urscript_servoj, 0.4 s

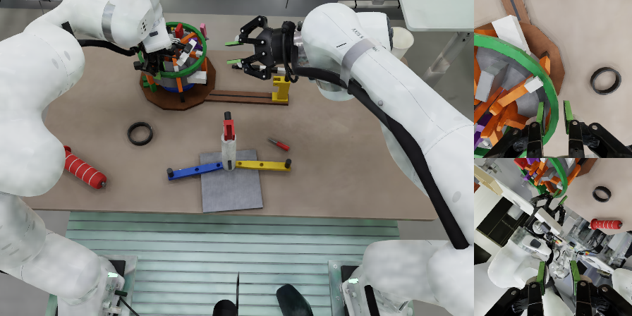R joints 1 -21 29 -129 83 134 45, 449 14 355, 23 86 -46, -78 -12 -61, 31. L joints -21 5 3 -111 -1 117 91, 547 229 156, 0 0 -100, -96 28 0, 29. Camera -150 0 1036, 44 0 -90, 2 -100 1
servoj([0.0200, -0.3690, 0.5133, -2.2511, 1.4451, 2.3436, 0.7884]) # right
rq_move(159) # right
servoj([-0.3580, 0.0789, 0.0442, -1.9445, -0.0143, 2.0351, 1.5892]) # left
rq_move(164) # left

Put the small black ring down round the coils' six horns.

servoj([-0.3625, 0.0705, 0.0457, -1.9479, -0.0100, 2.0378, 1.5843]) # left
rq_move(142) # left
